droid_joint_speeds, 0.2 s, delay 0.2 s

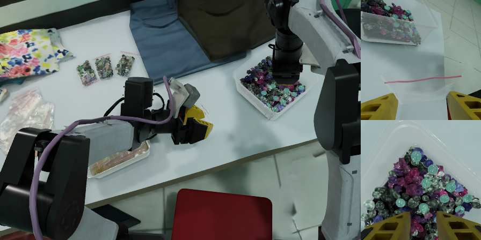R joints 11 128 113 -75 8 109, 431 -171 93, 2 -15 -99, -99 14 -4, 25. L joints -10 95 37 9 56 16, 301 35 93, 21 -88 -42, -82 -39 42, 49. Camera -4 -2 745, 42 13 -90, 5 -99 -12

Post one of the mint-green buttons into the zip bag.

[-0.01, 0.00, -0.06, 0.06, -0.01, 0.02, 0.74, 0.05, 0.02, -0.09, 0.29, 0.08, 0.30, 0.53]
